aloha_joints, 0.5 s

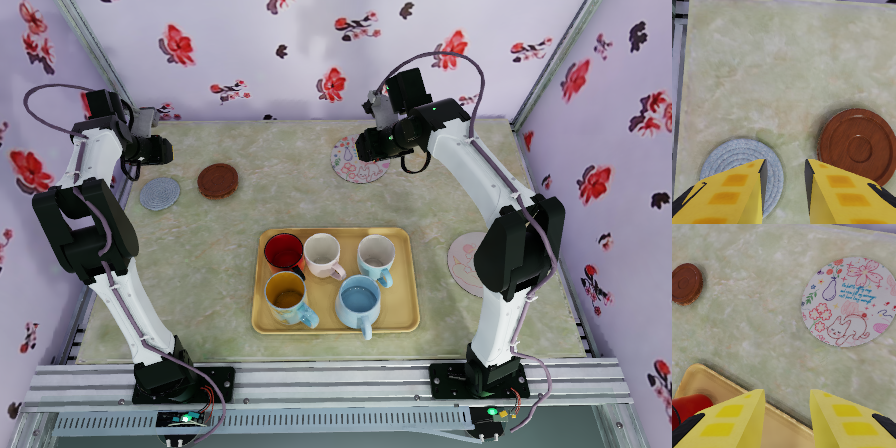R joints 22 112 108 -52 -13 5, 450 -86 212, 42 42 -80, 41 -88 -24, 28. L joints 18 122 105 -43 15 13, 519 420 122, 54 -11 -83, -2 -99 11, 24. Camera -114 1 854, 51 -2 -86, -1 -100 1
[0.306, 2.132, 1.836, -0.744, 0.270, 0.221, 0.26, 0.377, 1.951, 1.891, -0.908, -0.232, 0.086, 0.30]

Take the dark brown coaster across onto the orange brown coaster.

[0.304, 2.142, 1.844, -0.727, 0.268, 0.219, 0.27, 0.377, 1.951, 1.891, -0.908, -0.232, 0.086, 0.31]
